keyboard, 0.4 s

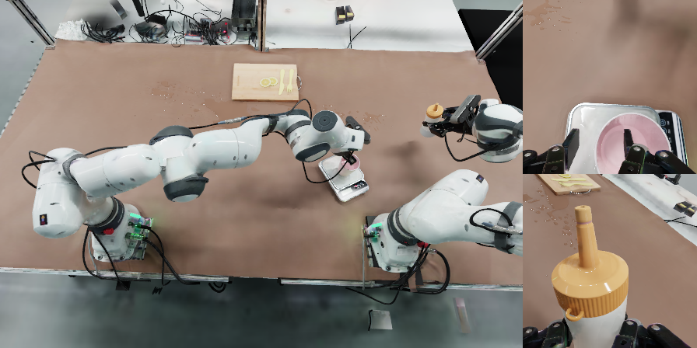R 697 855 634, -41 67 62, 63 -29 72, 43. L 358 915 494, 48 87 15, 47 -10 -88, 48. Camera 1026, 1 91 41, 100 -2 0

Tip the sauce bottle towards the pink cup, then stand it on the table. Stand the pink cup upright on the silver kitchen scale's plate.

R> a64 r6 s20 k5 q17 l15 x40 L> a52 r44 s10 z4
